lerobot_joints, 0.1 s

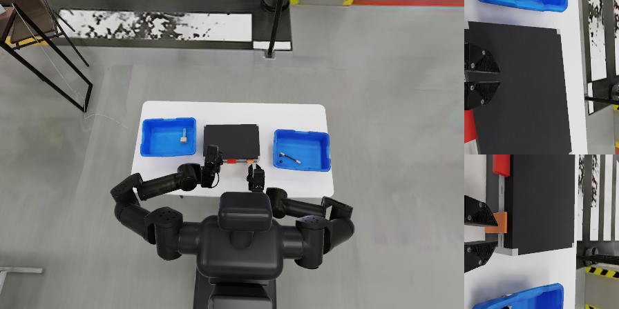R joints -26 -47 79 -127 -61 2 -74, 366 -80 107, 81 4 -58, 6 -100 1, 19. L joints -42 57 -71 -130 91 17 66, 422 122 141, 69 -9 -72, -12 -99 0, 11. Camera 26 19 1330, 31 2 -95, 5 -100 0
{"right_j1.pos": -26.2, "right_j2.pos": -47.2, "right_j3.pos": 79.5, "right_j4.pos": -127.1, "right_j5.pos": -61.1, "right_j6.pos": 1.7, "right_j7.pos": -74.2, "right_grip.pos": 18, "left_j1.pos": -41.5, "left_j2.pos": 56.7, "left_j3.pos": -71.0, "left_j4.pos": -130.1, "left_j5.pos": 91.5, "left_j6.pos": 17.0, "left_j7.pos": 66.5, "left_grip.pos": 11}

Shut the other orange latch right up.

{"right_j1.pos": -26.4, "right_j2.pos": -51.1, "right_j3.pos": 79.1, "right_j4.pos": -132.8, "right_j5.pos": -62.2, "right_j6.pos": 2.4, "right_j7.pos": -75.3, "right_grip.pos": 39, "left_j1.pos": -41.1, "left_j2.pos": 61.8, "left_j3.pos": -70.0, "left_j4.pos": -134.8, "left_j5.pos": 92.4, "left_j6.pos": 16.0, "left_j7.pos": 66.7, "left_grip.pos": 26}
